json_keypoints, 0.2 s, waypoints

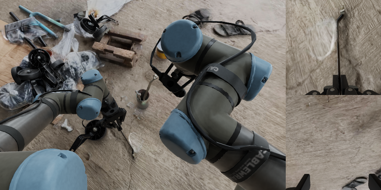R 442 -183 370, 30 -36 -88, 77 64 0, 88. L 367 116 33, -40 -26 -88, -54 84 0, 7. Camera 108 7 895, 45 -1 -89, -2 -100 0
{"right": {"points": [405.3, -139.6, 475.9, 400.4, -217.5, 370.1, 483.0, -148.7, 370.2]}, "left": {"points": [414.6, 146.8, 138.3, 359.4, 127.4, 32.6, 374.3, 104.5, 32.6]}}

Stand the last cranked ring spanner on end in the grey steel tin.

{"left": {"points": [414.3, 147.0, 165.9, 362.4, 124.5, 59.6, 373.2, 107.6, 59.8]}}
